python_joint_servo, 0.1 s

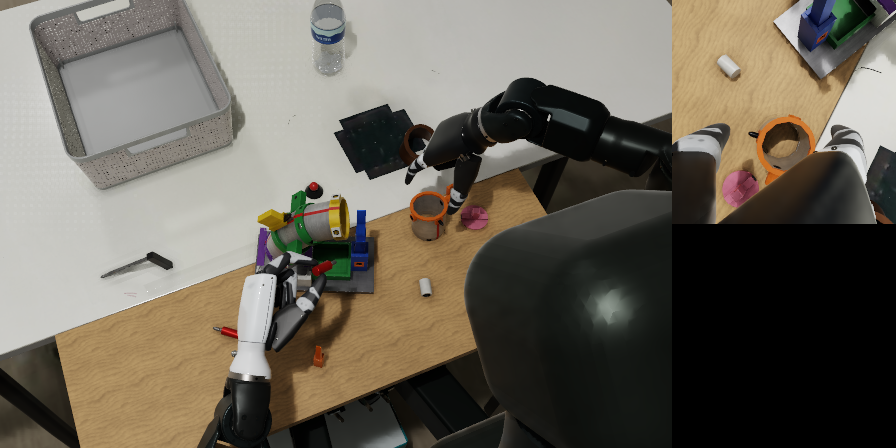R joints -75 -50 72 16 3 -5 47, 485 -178 123, -19 37 -91, 89 45 0, 73, tips -18 25 218, -11 112 212, -21 60 145, -42 70 137, -64 81 133. L joints -16 28 -30 -23 -4 2 12, 380 48 231, 9 -95 31, 96 17 24, 12, tips 25 101 183, 18 136 181, 26 99 132, 45 106 120, 66 117 112. Camera -4 184 1107, 44 -18 -88, -38 -93 0
right.servo_j([-1.301, -0.874, 1.250, 0.278, 0.061, -0.094, 0.816])
right.gripper.move(0.073)
right.move_thumb(-0.018, 0.025, 0.218)
right.move_index(-0.011, 0.112, 0.212)
right.move_middle(-0.021, 0.060, 0.145)
right.move_ring(-0.042, 0.070, 0.137)
right.move_little(-0.064, 0.081, 0.133)
left.servo_j([-0.272, 0.494, -0.529, -0.399, -0.067, 0.037, 0.214])
left.gripper.move(0.012)
left.move_thumb(0.025, 0.101, 0.183)
left.move_index(0.018, 0.136, 0.181)
left.move_middle(0.026, 0.099, 0.132)
left.move_ring(0.045, 0.106, 0.120)
left.move_little(0.066, 0.117, 0.112)

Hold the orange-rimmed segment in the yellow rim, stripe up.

right.servo_j([-1.341, -0.748, 1.296, 0.572, 0.093, -0.198, 0.940])
right.gripper.move(0.080)
right.move_thumb(-0.018, 0.026, 0.218)
right.move_index(-0.011, 0.111, 0.212)
left.servo_j([-0.231, 0.464, -0.545, -0.429, 0.113, 0.060, 0.301])
left.gripper.move(0.000)
